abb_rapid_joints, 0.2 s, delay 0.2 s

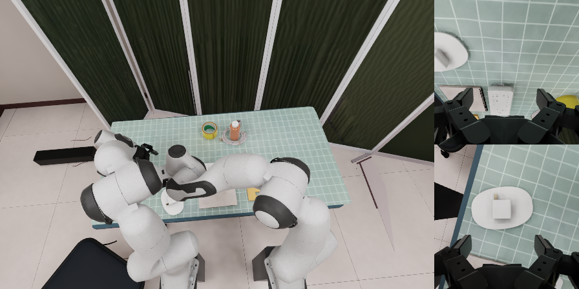R joints 29 18 27 -119 2 143 -102, 329 269 162, -6 19 -98, 94 34 1, 85. L joints 22 13 7 -125 -37 116 -88, 480 388 157, 4 -57 -82, 100 9 -1, 85. Camera -98 39 1238, 53 2 -85, -1 -100 -3
T_ROB_R: MoveAbsJ [29.5,18.3,26.6,-119.5,1.6,142.9,-101.5], vmax, fine, tool0;
T_ROB_R: g_MoveTo 84.5;
T_ROB_L: MoveAbsJ [21.5,13.2,7.3,-124.7,-37.4,116.2,-87.8], vmax, fine, tool0;
T_ROB_L: g_MoveTo 84.5;

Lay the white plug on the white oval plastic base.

T_ROB_R: MoveAbsJ [28.8,17.7,27.1,-119.7,2.4,142.3,-102.3], vmax, fine, tool0;
T_ROB_L: g_MoveTo 84.8;
